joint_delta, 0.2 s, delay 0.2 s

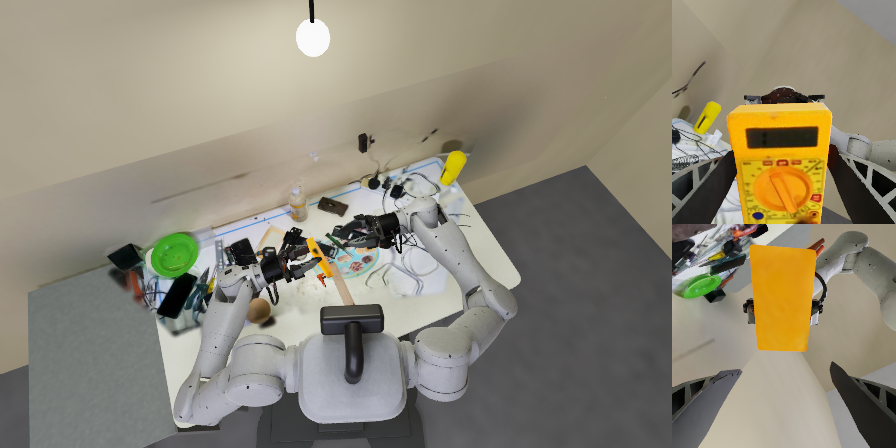R joints -44 -44 41 -87 -112 -34 -72, 376 -9 333, -24 97 -3, -83 -19 53, 82. L joints 106 -52 -93 -116 -65 28 -53, 342 76 304, 31 -94 15, -83 -19 53, 68. Camera -109 42 1313, 48 -3 -88, -4 -100 1

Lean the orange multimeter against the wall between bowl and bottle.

R501499499503499499501501 L462533451523573589635458
